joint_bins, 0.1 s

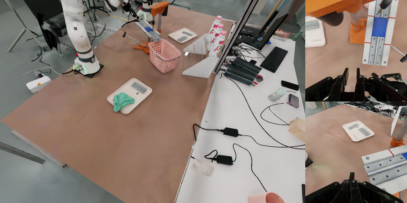R joints 51 13 38 -125 -79 141 110, 107 112 220, 55 45 -71, 64 -77 0, 0. L joints -21 -27 -35 -132 -15 108 -20, 216 151 351, 1 1 -100, -47 -88 -1, 23. Camera 845 -1154 858, -22 54 -81, 90 44 5

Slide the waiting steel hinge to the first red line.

125 125 127 124 126 133 129 0 129 125 133 127 128 125 132 64
